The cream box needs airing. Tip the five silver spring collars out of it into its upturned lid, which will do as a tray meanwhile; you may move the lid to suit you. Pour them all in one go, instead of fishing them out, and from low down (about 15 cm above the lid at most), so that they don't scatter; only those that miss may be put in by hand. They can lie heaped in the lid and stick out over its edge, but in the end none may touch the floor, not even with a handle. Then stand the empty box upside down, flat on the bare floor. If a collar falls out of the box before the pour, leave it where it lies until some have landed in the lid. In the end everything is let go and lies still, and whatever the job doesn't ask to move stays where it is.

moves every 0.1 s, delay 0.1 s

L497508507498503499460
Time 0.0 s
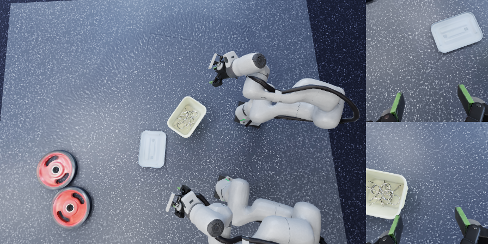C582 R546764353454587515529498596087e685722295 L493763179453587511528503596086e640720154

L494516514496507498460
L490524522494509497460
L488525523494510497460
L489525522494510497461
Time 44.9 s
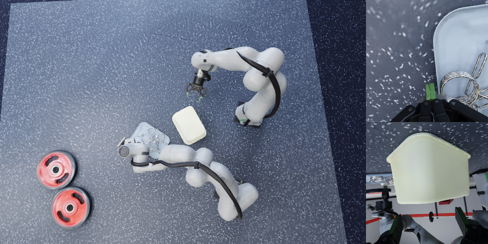C582 R521824330473545415596502471087e598703336 L415857238499600499554501584001e526747219

L493473487
L494465487
L496456490500500500540e503476487
L497453491500500500540e504475486
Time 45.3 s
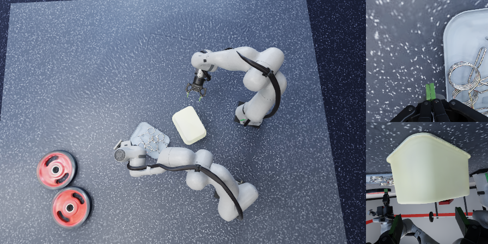C582 R521824330473545415596502471087e598703336 L412844233499600499554501584003e526743216

L498451493500500500540
L499452494500500499540
L500463497500500499540
L501472497500500499540
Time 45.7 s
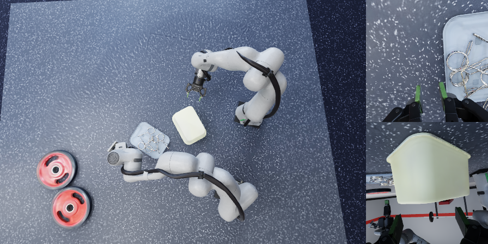C582 R521824330473545415596502471087e598703336 L410824231499600500554501584045e527735212

L501488498500500500540
L501497499500500500539
L502501500500500500530
L501501500500500500520
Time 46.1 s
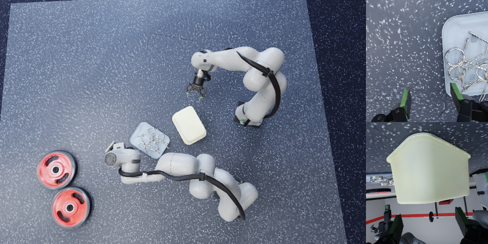C582 R521824330473545415596502471087e598703336 L410822230499600500554501584081e528734211

L501500501500500500512
hold
hold
hold
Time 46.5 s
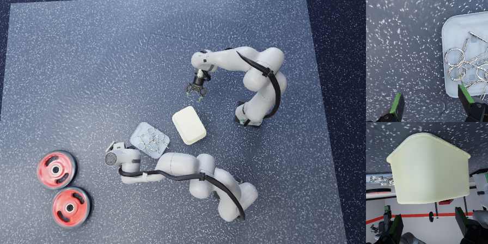C582 R521824330473545415596502471087e598703336 L411822231499600499554501584088e528734211

hold
hold
hold
hold
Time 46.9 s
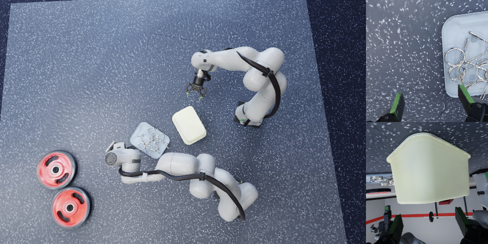C582 R521824330473545415596502471087e598703336 L411822231499600499554501584088e528734211

hold
hold
hold
hold
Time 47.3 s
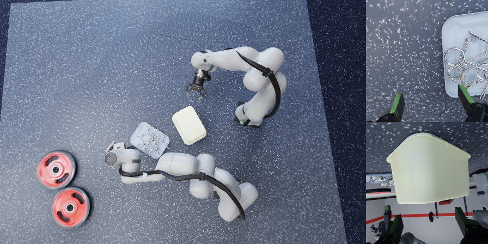C582 R521824330473545415596502471087e598703336 L411822231499600499553501585088e528733211

hold
hold
hold
hold
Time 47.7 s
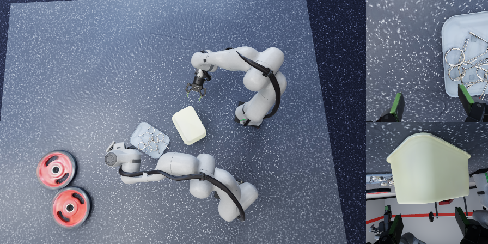C582 R521824330473545415596502471087e598703336 L411822231499600500553501585088e528733211

done
